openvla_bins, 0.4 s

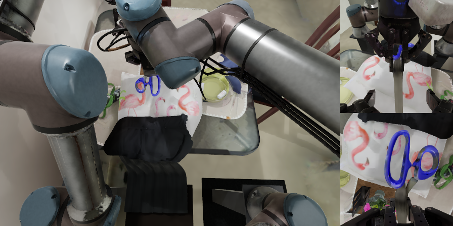R -71 -173 585, -6 6 100, -98 19 -7, 22. L -95 -252 590, 16 87 46, -97 22 -8, 88. Camera 760, 0 -39 -92

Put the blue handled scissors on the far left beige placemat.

128 128 128 128 128 128 0 130 145 137 128 128 128 255
